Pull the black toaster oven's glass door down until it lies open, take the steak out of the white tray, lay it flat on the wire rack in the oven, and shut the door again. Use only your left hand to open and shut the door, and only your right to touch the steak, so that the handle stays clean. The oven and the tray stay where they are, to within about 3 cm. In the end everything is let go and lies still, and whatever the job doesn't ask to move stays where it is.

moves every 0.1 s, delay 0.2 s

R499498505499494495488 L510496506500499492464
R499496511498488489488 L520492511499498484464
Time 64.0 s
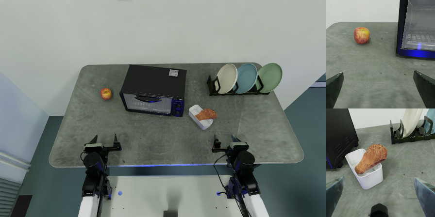C557 R576698344488526596598518508088 L431695342494523597600500506088

R495488514500482486493 L522485515501496479478
R493479516503480485500 L520481516502494477495
R493479516503480484500 L521482516502494476500
R495482516502481484500 L522483516502494476500
R496484516501481484500 L523484515502495476500
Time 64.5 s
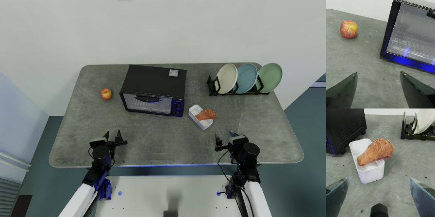C557 R576698349473537589596502528076 L442692348499528596596472509053

R496486516501481484500 L523484515501495476500
R496489515500481485500 L523484516501495477500
R496492514500481485500 L523486516500496477500
R497493514499481485500 L524487515500496477500
R497494514499482485500 L525487515500496477500
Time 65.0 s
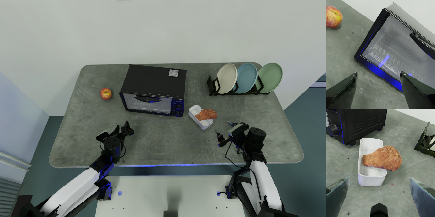C557 R575694356459547578582482554076 L453687356503527596578440515053

R497495513499482485500 L524487515500496477500
R496497513499481485500 L523488515500496477500
R496498513498481486500 L524489516499496478500
R496498513498481486500 L524489516499496478500
R497499513498482486500 L523490517499496478500
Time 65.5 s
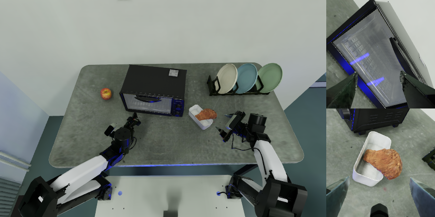C557 R574694362452561563559468575076 L465681363508526596552416518053

R498501513498482485500 L522493518499496478500
R498503513498482485500 L521495521499496478500
R498503512498483486500 L520497522500497481500
R499501507498488491500 L513499515500498488500
R499500506499491493500 L509501513500499490500
